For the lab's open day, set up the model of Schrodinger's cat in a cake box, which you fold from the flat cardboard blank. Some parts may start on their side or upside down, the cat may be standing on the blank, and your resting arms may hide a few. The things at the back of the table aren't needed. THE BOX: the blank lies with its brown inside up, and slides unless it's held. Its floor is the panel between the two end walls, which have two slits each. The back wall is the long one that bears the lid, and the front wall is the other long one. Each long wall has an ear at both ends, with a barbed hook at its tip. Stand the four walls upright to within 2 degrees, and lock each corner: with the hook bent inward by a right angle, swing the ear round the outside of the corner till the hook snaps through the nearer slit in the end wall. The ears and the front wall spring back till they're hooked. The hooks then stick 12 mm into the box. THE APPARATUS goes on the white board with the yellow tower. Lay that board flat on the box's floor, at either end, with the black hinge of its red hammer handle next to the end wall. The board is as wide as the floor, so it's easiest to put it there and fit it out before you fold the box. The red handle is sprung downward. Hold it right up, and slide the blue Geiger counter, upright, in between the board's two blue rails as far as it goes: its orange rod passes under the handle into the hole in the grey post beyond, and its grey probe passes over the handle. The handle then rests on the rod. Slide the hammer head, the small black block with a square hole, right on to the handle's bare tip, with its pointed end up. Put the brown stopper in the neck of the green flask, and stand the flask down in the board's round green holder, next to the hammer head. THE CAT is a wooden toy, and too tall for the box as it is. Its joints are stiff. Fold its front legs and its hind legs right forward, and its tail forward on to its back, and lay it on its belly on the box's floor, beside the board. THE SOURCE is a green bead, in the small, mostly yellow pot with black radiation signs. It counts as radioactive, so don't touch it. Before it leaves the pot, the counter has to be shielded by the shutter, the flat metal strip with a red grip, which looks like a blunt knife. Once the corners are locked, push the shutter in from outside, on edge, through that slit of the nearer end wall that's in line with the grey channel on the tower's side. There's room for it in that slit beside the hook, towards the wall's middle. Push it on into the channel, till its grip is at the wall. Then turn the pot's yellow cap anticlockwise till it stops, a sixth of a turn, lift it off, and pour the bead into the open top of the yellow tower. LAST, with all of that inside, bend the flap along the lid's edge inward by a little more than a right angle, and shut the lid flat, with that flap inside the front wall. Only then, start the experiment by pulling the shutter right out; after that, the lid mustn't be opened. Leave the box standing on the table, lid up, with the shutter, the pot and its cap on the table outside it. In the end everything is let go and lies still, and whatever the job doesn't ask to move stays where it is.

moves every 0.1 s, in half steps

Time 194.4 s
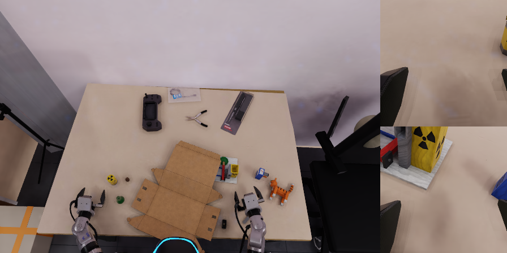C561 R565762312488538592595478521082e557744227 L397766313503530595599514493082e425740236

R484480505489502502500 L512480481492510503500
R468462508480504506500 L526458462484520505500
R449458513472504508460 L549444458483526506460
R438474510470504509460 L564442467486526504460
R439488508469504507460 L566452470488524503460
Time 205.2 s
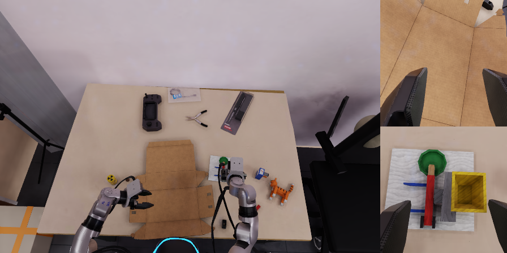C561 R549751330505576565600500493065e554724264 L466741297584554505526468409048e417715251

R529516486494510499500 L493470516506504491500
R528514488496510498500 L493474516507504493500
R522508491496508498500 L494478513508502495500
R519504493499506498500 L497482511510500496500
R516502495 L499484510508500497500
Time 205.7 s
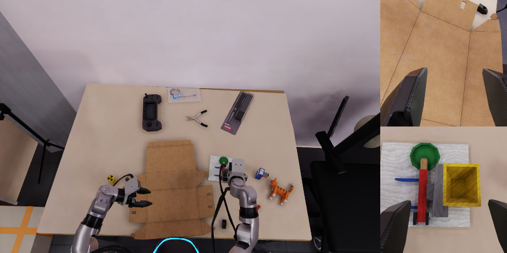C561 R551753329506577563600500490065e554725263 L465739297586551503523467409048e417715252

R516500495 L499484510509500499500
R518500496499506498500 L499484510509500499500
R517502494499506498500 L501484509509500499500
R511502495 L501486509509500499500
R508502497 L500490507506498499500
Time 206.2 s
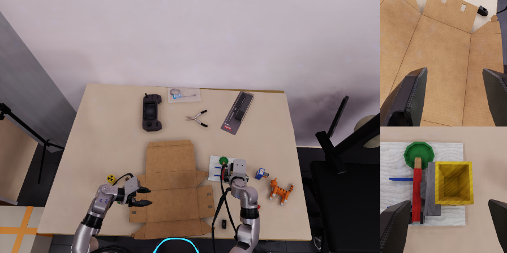C561 R552753329508577563599499488065e555725262 L465738298586551505523469408048e417715252

L499494506
hold
hold
hold
R501510513
R500520523
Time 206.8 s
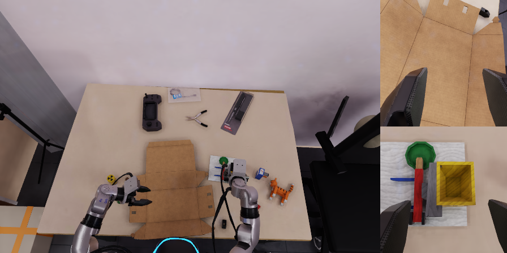C561 R552754330507577563599501488065e555725263 L465737299586550506523470407048e417715252

R504524528
R504522521498500497500
R503518517
R502516515
R501516513
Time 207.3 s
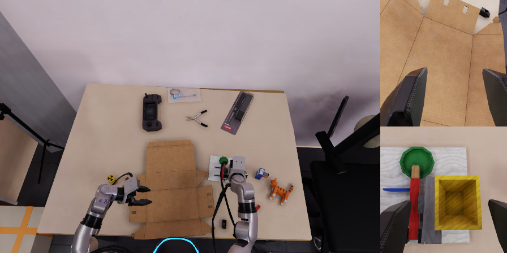C561 R553758334507578562599500488065e553723265 L465737299586550506524470407048e417715252

R501514513
R501512513
R500510512
R500506507
R499502506
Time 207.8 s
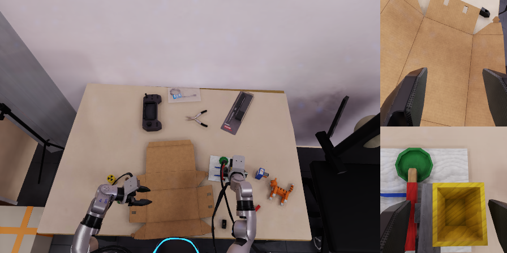C561 R553760335508578562599500488065e552722266 L465737299586550506524470407048e417715252

R498498504502498499465
R498498504502498499465
R498498504502498499478
R499498503501498497487
R501498502501500497487
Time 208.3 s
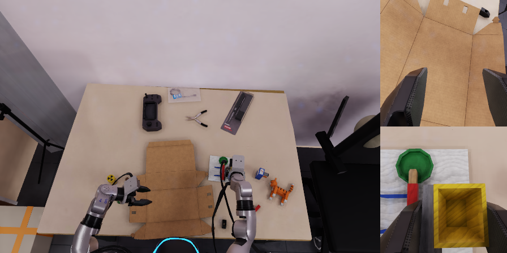C561 R553760336507578562599500489044e552722266 L465737299586550506524470407048e417715252

R501498502501500497487
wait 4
R507484500
R514470500
R521448499
R523432502
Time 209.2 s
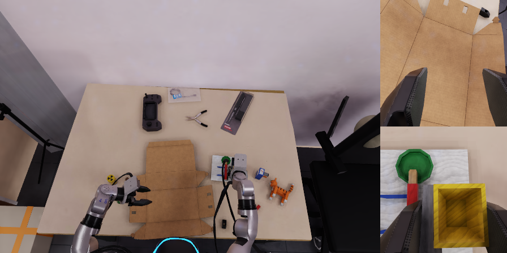C561 R555757335510578561599497489044e552720267 L465737299586550506524470407048e417715252

R507430500503492505490
R492434498501484506490
R476452492500470504490
R464464487499460503490
R456476483501454502490
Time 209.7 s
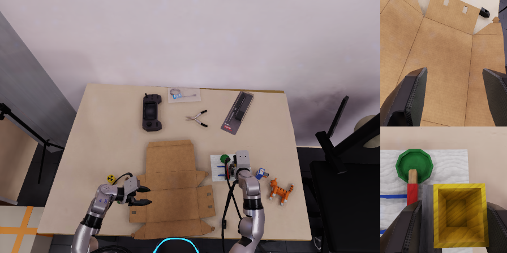C561 R553745334497579562600498506044e556712266 L465737299586550506524470407048e417715252

R452480483501452502490
R443482481501452502490
R440488479501452502490
R436488476502454503490
R434488477502454503490
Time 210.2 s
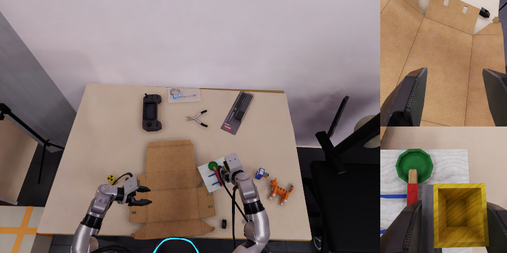C561 R541743328476579556591498541044e559710264 L465737299586550506524470407048e417715252

R432496474502454503490
R433498471502454503490
R429496473503454505490
R430500471502454503490
R430502471501454502490
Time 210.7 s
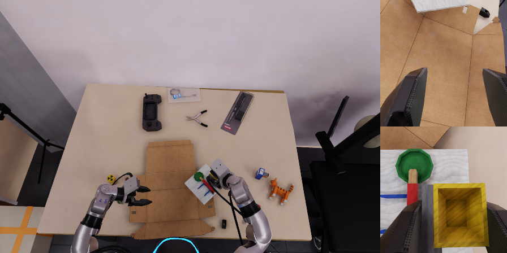C561 R527745321458580543572499570044e559709263 L465737299586550506524470407048e417715252

R428498472502454503490
R431500472502454503490
R432502474500454504490
R435504475500454504490
R436506476500454504490
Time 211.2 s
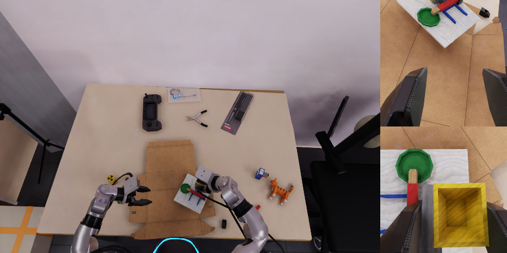C561 R512748314446580525543501590044e557710265 L465737299586550506524470407048e417715252

R443510477502456503490
R448510481502458503490
R468504490502472503490
R474502493500474504490
R478504495500476504490
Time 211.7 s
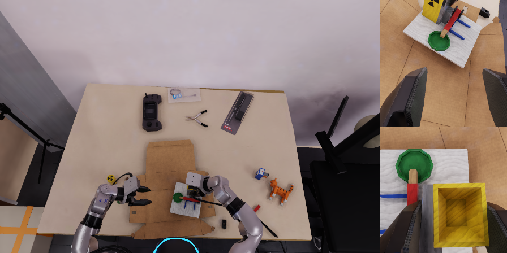C561 R503752310441580509517501599044e553711268 L465737299586550506524470407048e417715252

R475504494500474504490
R482500497502482503490
R486498500502486503490
R488500500500486504490
R487500501500484504490
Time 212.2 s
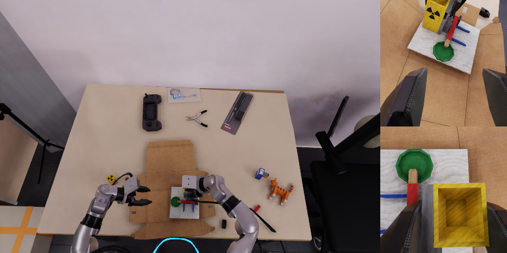C561 R500754308440580500502501600044e550713270 L465737299586550506524470407048e417715252

R488500500500484504490
R488500500500486504490
R491498501500488504490
R495494503500494504490
R498490504
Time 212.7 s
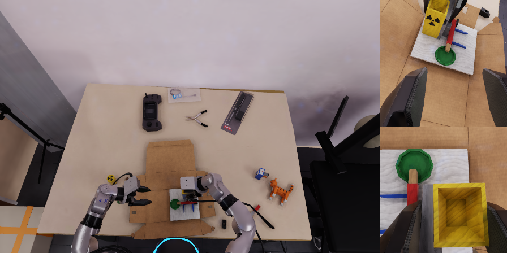C561 R498756307440580495493501600044e548714271 L465737299586550506524470407048e417715252

R498488504
R498488504
R498488504
R499490506
R498492504
R499496503
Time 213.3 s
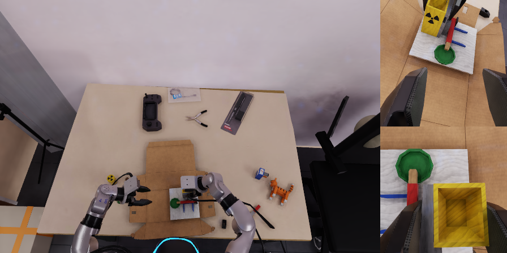C561 R498755308439579495493500600044e548714271 L465737299586550506524470407048e417715252

hold
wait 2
R498508501
R497514499
R497520499
R499522498
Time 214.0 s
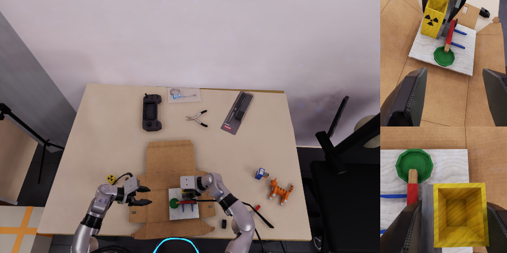C561 R497756308438579495493501600044e548714271 L465737299586550506524470407048e417715252

R499524498
R501524497
R501522497
R501516497
R501512497
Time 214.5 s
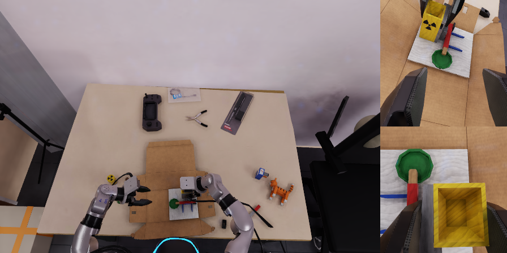C561 R497759308438579495493500600044e547716271 L465737299586550506524470407048e417715252

R501510497499500498514
R501510497499500498514
R502510496498502497511
R502510496
R502508496
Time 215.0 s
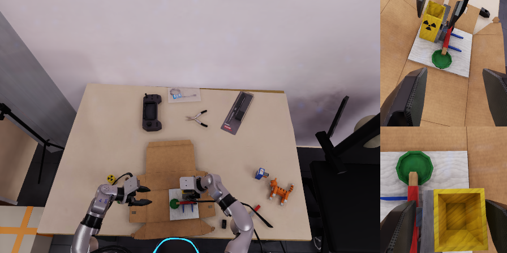C561 R497759308439579496493500600057e547716271 L465737299586550506524470407048e417715252

R502506496
R501504497
hold
hold
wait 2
R520476502
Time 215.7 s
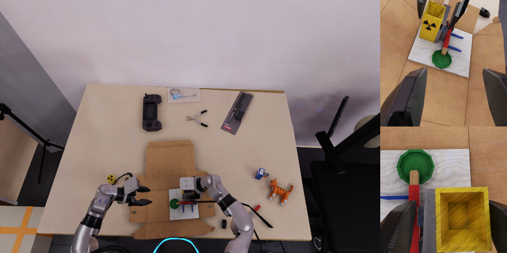C561 R498760308439579495494501600057e548716270 L465737299586550506524470407048e417715252

R540452503
R554442504499504503500
R552444503502510503500
R551466499501524506500
R552482496503536505500
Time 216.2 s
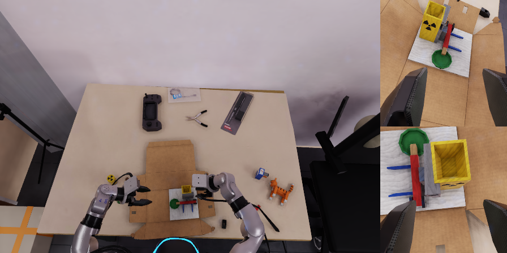C561 R511752309441580503504500600057e556711266 L465737299586550506524470407048e417715252

R553494495504542507480
R553494495506542506480
R552492496506544506489
R553492498506544506500
R553492498506544506500
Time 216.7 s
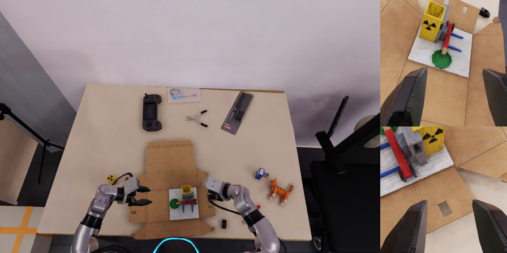C561 R525753308445579526538496593038e566710255 L465737299586550506524470407048e417715252

R554492499506544506500
R556492498506544506500
R557494500506544506500
R557494500507546507500
R557492500509546506500
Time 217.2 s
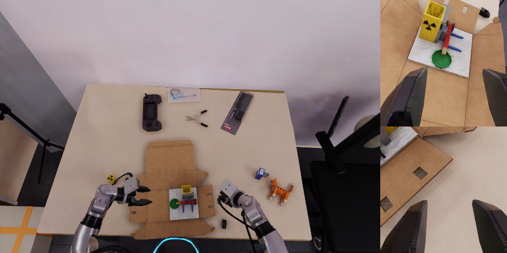C561 R539754306456577545567495574038e571708245 L465737299586550506524470407048e417715252

R559490501509546506500
R559488503508544505500
R559492503508544505500
R560494502508546505500
R562494501508546505500
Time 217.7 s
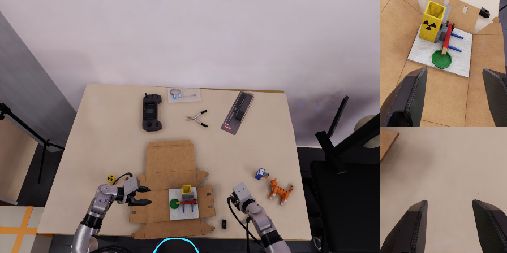C561 R552755305473575560588493547038e573704238 L465737299586550506524470407048e417715252

R562492501509546504500
R564492500509548504500
R567494501508548505500
R567494501508548505500e500494486
R570496499508548505500
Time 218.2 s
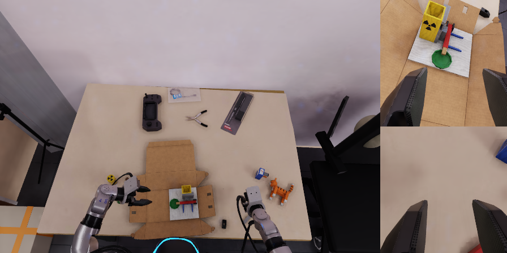C561 R566756304494573568599494515038e573701234 L465737299586550506524470407048e417715252

R572490502510548501500
R570486506511548503500
R574492501508548502500
R577496495506550501500
R554496497504534500500
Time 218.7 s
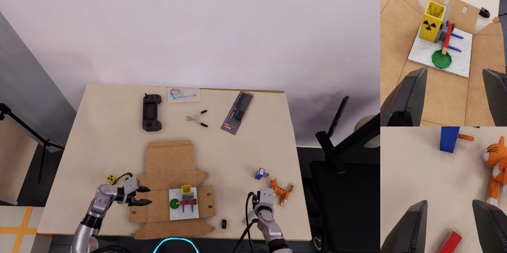C561 R579755304517569570598495482038e573701233 L465737299586550506524470407048e417715252

R546500495503530501500e503518493
R546500495503530501500e503524493
R548496498506530501500
R535486504506520499500
R531494497503518498500
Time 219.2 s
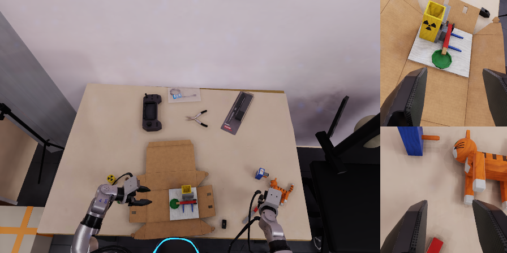C561 R586756303529568567593496464038e574706232 L465737299586550506524470407048e417715252

R528496496502516499500
R529496498503518501500e501524494
R527496497503516501500e501530494
R527494497502514499500
R532486499501514494500
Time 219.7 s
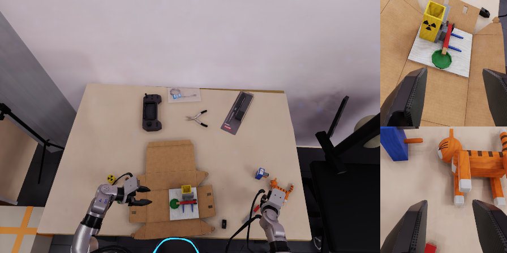C561 R590757303534569564589498455038e574710231 L465737299586550506524470407048e417715252

R528492496502514496500
R520496497501510497500e501516497
R513496499e501514497
R511496498
R512492497
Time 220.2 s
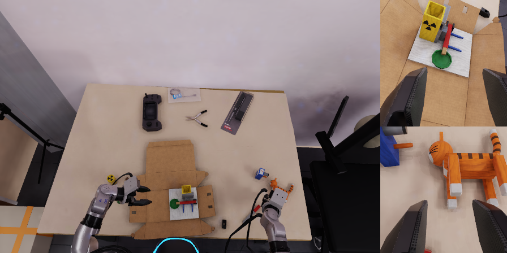C561 R592757303537568563587498451038e574712232 L465737299586550506524470407048e417715252

R508494497
R508496497
R506496499
R506498499
R504498500
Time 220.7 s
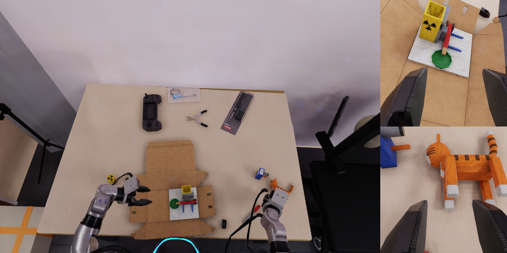C561 R593756303538568563587498450038e574712231 L465737299586550506524470407048e417715252

hold
hold
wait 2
R507508512504498500500
R514514519506498499500
R517520520506500499500
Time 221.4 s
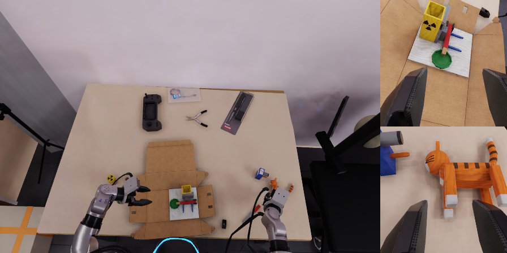C561 R595757305539566565587498450038e573714233 L465737299586550506524470407048e417715252

R516520514
R512518511e493528511
R509518511e495526510
R506516510
R507508512502500499500
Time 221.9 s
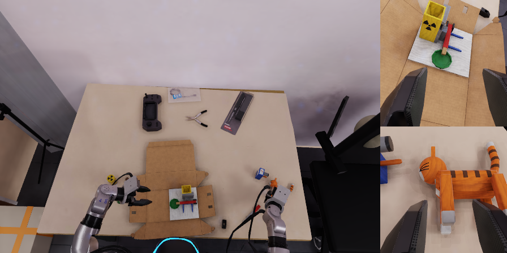C561 R597760308540565565586498449038e572719236 L465737299586550506524470407048e417715252

R504514510
R503516508
R500508507
R498506504
R495504503500498500462
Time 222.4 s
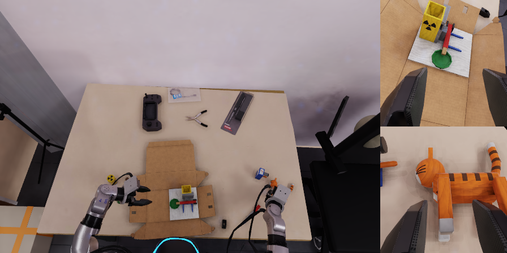C561 R599761309540565565586498449031e572720237 L465737299586550506524470407048e417715252

R495504503501498502462
R492502503501498502477
R494502501500498500490
R494502501500498500490
R497502502500498500490
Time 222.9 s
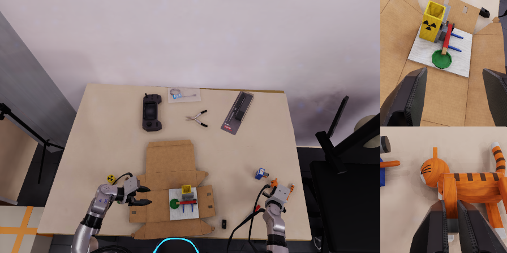C561 R598761309539564566586498450011e572720237 L465737299586550506524470407048e418715253

hold
hold
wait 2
R497480499 L523496500490504495500
R497456499 L546492502480508487500
R487446494505494497490 L560490502472510482505
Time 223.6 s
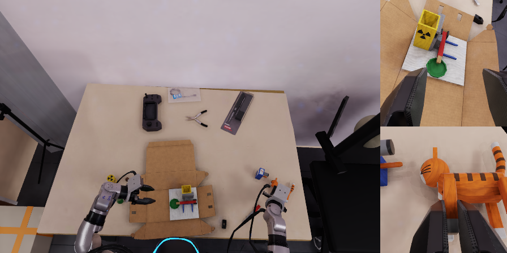C561 R598758309540565565587496451011e572718236 L470736300589546501519464408049e420716256

R482448486513488490490 L561494500468510482505
R463458483518476484490 L561494500468510482500
R450454491526470481490 L561492500468510482500
R439450500531466481490 L561492500468510482500
R437448504531464478490 L562490501468510482500
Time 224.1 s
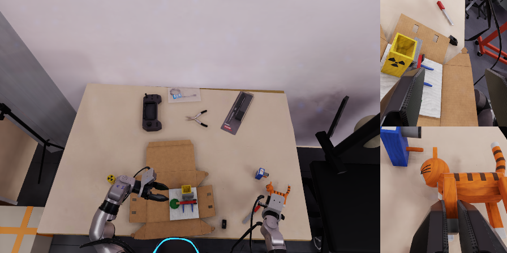C561 R590755302533555576594490466011e574713225 L484734300594532485506443418052e428719265

R433448509530462476490e496506460 L540494501478508488500
R427454508530462476490e495514465 L518496498490504495500
R423460505528462478490 L502498496
R420464500526462477490 L504496495
R415470499523462481490 L505496497
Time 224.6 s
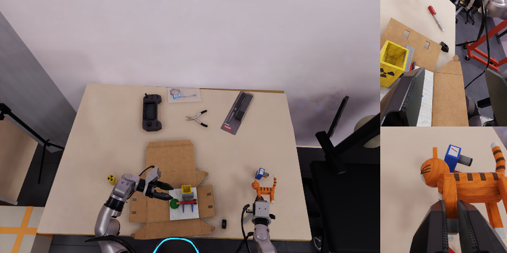C561 R574748302517536592597480490011e573715218 L487733300595527482503438422052e431720268

R411476497522464482490 L505498497
R439486496516476488490 L505498497
R439488493514476489490 L503498498
R434488492514474489490
R438490491513476490490
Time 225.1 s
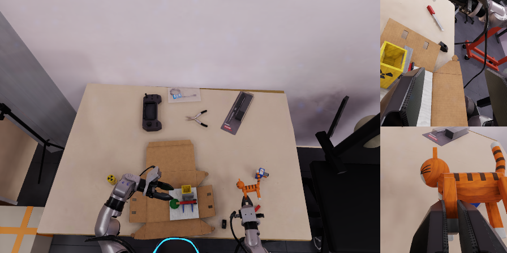C561 R559745301499524597595470508011e572716216 L487733300594527481502438422052e431720268

R434490489514476492490
R426488487515474490490 Le496490500
R433490487514476492490 Le496488500
R429492485514474492490
R425492481514472492490
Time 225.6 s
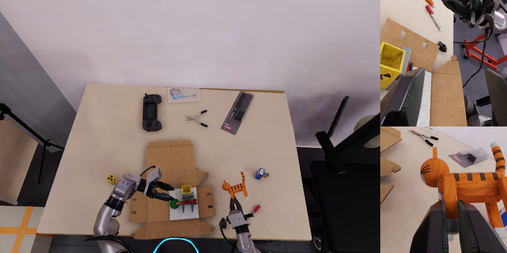C561 R545744299483516597590462522011e572719216 L488733300594527480501438422052e431719268

R433490483512474493490
R429492481512474493490
R423492479514470492490e493524500
R432494481511474495490e492524498
R432496479512474493490
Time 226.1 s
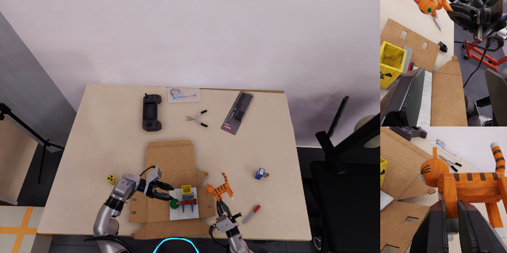C561 R531742296465508593582454534011e571723217 L488733300594527481502438422052e431719268

R423496475514470492490
R437496478510474494490
R436498476510472494490
R433496476513470494490
R444496478511474495490
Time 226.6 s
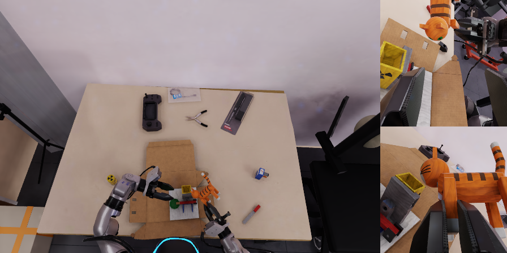C561 R517740293447501585570444545011e570727220 L488733300594527481502438422052e430719268

R452500480508476495490
R456502483508478495490
R455498485510478496490
R465502486506484499490
R471502487504484500490
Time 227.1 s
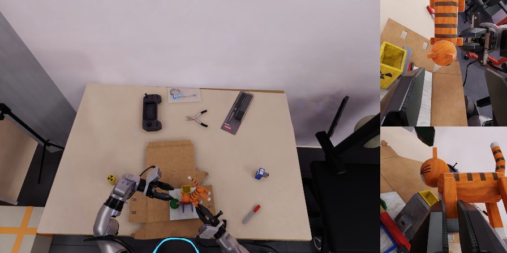C561 R510740291435499576560438550011e569730223 L488733300594527481502438422052e430718268

R473500491504486500490
R476500492504486500490
R478500490504488500490
R478500490506488501490
R478498490506486501490
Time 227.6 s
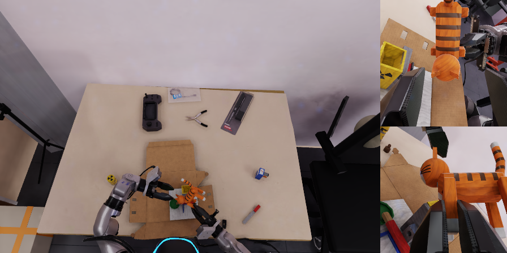C561 R505740290429497570554434552011e568731225 L488733300594527481502438422052e430718268

R480498491503488501490
R487500491501492502490 Le497490499
R491498494 Le497490499
R494498494
R494496494
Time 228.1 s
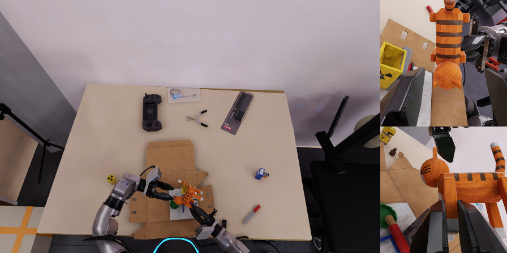C561 R504741290426497567551432553011e568732226 L488733300594527481502438422052e430717268

R494496494
R494496494
R497496495
R498496497
hold
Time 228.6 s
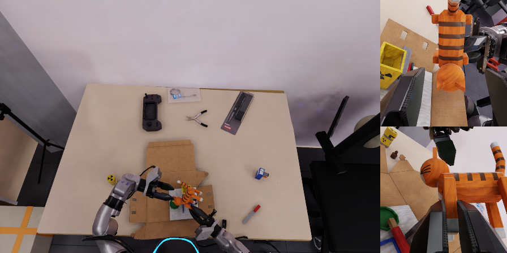C561 R503740289425496567552433553011e567732226 L488733300594527481502438422052e430717268

hold
hold
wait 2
L521502499498502501500
L538504497498504501500
L536504497
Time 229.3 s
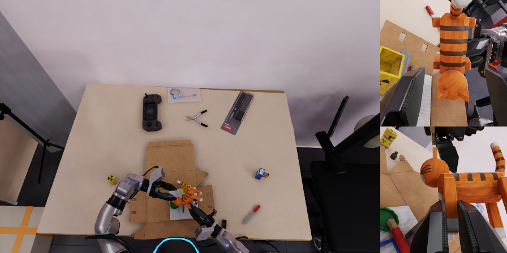C561 R503740289426496567552433553011e567732226 L491734300594527480501437422052e432718269

L530504495
L530504495
L533502493500504500500
L523500495
L518500496
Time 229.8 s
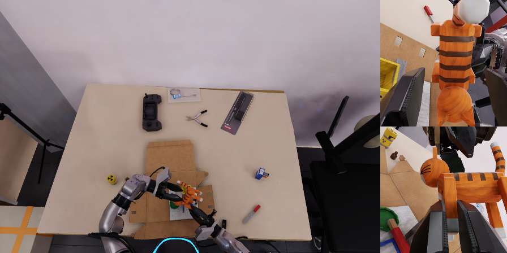C561 R503740289426496567552433553011e567732226 L497735299594527479501437422052e434719271

L517502497
L519500493
L521500492
L521500492
L516500495
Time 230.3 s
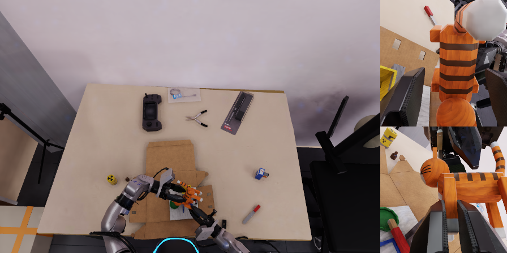C561 R503740289426496567552433553011e567732226 L500736299594528479501437422052e436720271

L508500495
L505498497
L504496495502502499465
L503496498502502499465
L503496498502502499477
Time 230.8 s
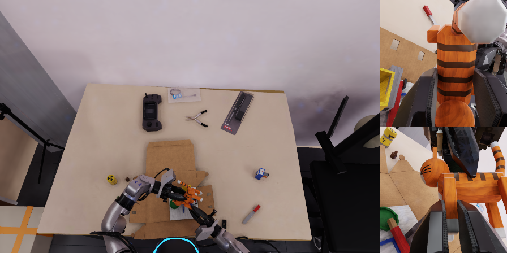C561 R503740289426496567552433553011e567732226 L501736298594528479501437422030e436721271

L502498499500500500488
L502498499500500500489
L502498499500500500488
hold
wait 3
R499502498500500500514
